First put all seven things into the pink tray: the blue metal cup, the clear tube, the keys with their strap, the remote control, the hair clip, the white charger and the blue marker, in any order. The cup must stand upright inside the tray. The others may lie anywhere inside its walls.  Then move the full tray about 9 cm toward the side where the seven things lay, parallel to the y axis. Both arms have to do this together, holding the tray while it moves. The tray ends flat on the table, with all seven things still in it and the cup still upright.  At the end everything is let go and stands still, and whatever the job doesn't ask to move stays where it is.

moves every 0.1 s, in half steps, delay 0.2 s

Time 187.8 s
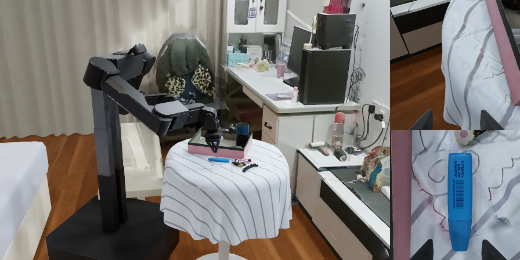C520 R526682684516599497480500402036e466619636 L507674786582550472468500405035e395658827

hold
hold
R500524498
R503546496
R498562498499500504506
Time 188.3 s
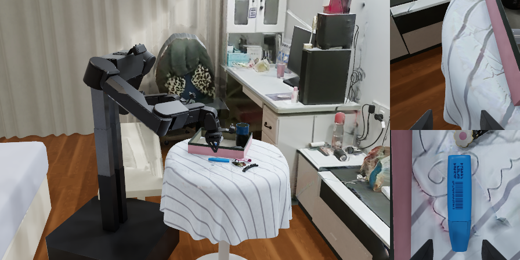C520 R526682683517599497479501402036e466619636 L507674786582550472468500405035e395658827

R491574504501500506506
R494560509
R494546519
R496538528
R489550526
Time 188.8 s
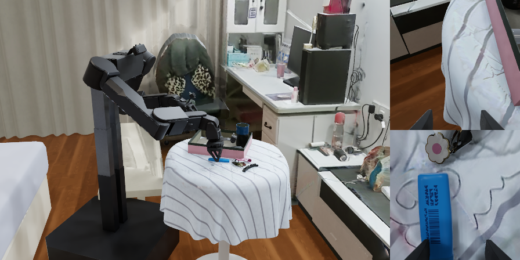C520 R529692678518598496478500403042e465624637 L507674786582550472468500405035e395658827

R483548523501498506460
R476544518500500508460
R474542509500500508473
R473544505498500508484
R470546506498498510487
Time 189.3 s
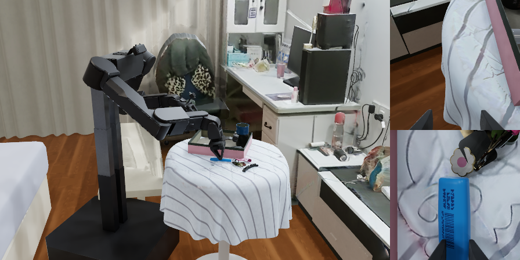C520 R532692682521598498479502402015e466625639 L507674786582550472468500405035e395658827

R468546506498498510488
R470546506498498510488
R470546506498498510488
R470514506498498510490
R472482507498498510490
R478446508498496508492
R496406511
